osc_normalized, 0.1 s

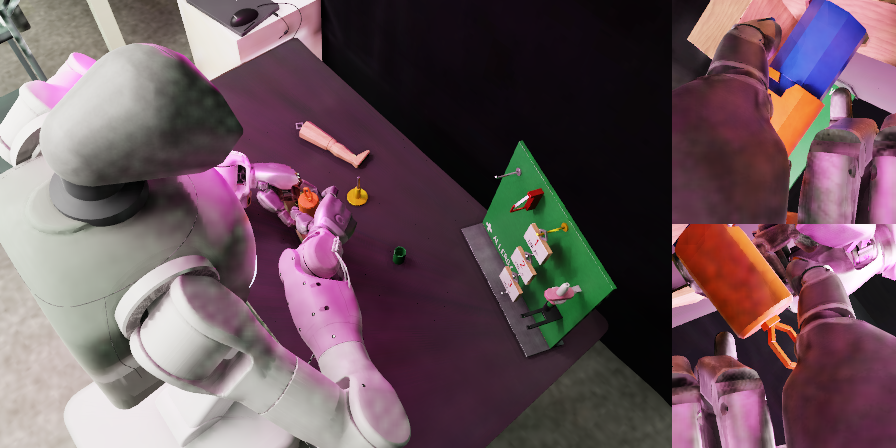R 357 2 142, 10 69 -71, -99 14 -1, 61, tips -56 -61 201, -53 -135 201, -26 -78 97, -6 -81 91, 13 -87 80. L 357 24 72, 7 -70 -71, 99 10 0, 54, tips -55 67 195, -57 134 196, -28 80 95, -8 83 91, 11 89 81. Camera -20 -527 1156, 33 39 -86, 77 -64 0

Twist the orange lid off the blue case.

[0.004, 0.007, -0.008, 0.000, 0.000, 0.000, -0.28, 0.000, 0.000, 0.000, 0.000, 0.000, 0.000, 0.000, 0.000, 0.000, 0.000, 0.000, 0.000, 0.000, 0.000, 0.000, -0.001, -0.003, -0.006, -0.001, 0.001, -0.011, -0.12, 0.000, 0.000, 0.000, 0.000, 0.000, 0.000, 0.000, 0.000, 0.000, 0.000, 0.000, 0.000, 0.000, 0.000, 0.000]
